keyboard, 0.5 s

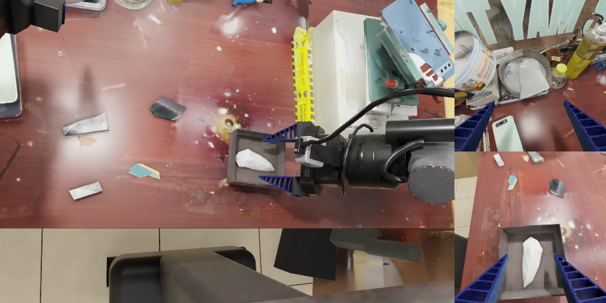R 268 649 93, -70 71 8, 11 0 99, 69. L -137 466 288, 17 56 81, 98 0 -20, 103. Camera 710, 28 95 15, 96 -28 0

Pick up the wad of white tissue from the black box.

R> f29 w1 x25
